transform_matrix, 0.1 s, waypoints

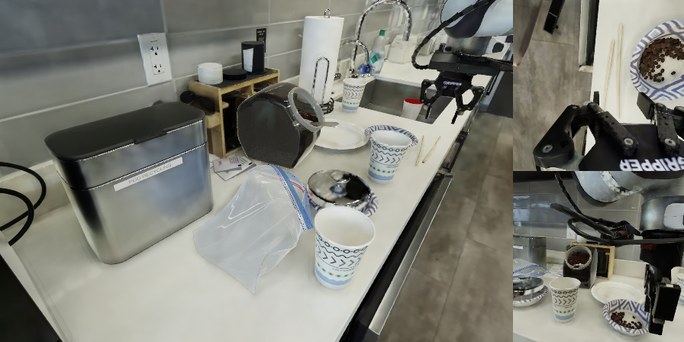R 522 -237 108, -1 -2 -100, 88 47 -2, 61. Camera 84 562 408, 75 -38 -54, -45 -89 1
matrix: -0.470 0.883 -0.013 0.522 0.883 0.469 -0.023 -0.237 -0.014 -0.022 -1.000 0.108; gripper: 0.061

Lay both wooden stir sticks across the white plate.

matrix: -0.481 0.877 0.002 0.537 0.877 0.481 -0.002 -0.254 -0.003 0.001 -1.000 0.074
